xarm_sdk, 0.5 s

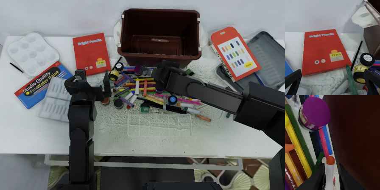R 488 -21 25, 61 27 -75, 79 -25 56, 22. L 439 223 77, 93 0 -38, 0 -100 2, 99. Camera 138 47 731, 33 -1 -94, 0 -100 1
right.set_servo_cartesian([488.3, -20.8, 24.8, 143.3, -21.4, 87.8])
right.set_gripper_position(187)
left.set_servo_cartesian([438.6, 222.6, 77.1, 176.3, -67.7, 3.7])
left.set_gripper_position(841)

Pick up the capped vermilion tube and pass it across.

right.set_servo_cartesian([490.1, -20.6, 20.7, 143.7, -21.1, 87.7])
right.set_gripper_position(127)
